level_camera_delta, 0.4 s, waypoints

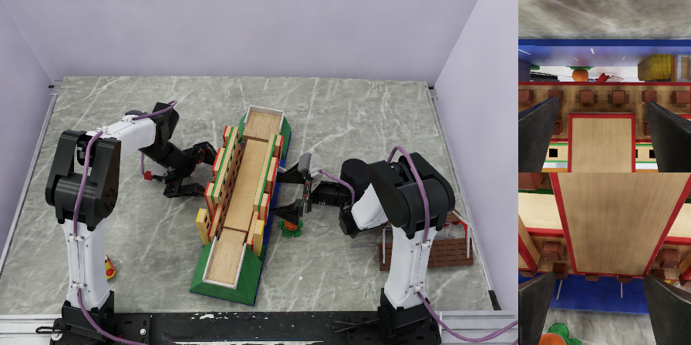R 65 902 495, -98 8 17, 17 -3 98, 83. L -80 912 535, 62 77 -11, 21 -2 98, 83. Camera 974, 3 85 52, 100 -3 0

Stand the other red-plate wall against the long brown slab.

R516506505496504500501 L490501502499499501501
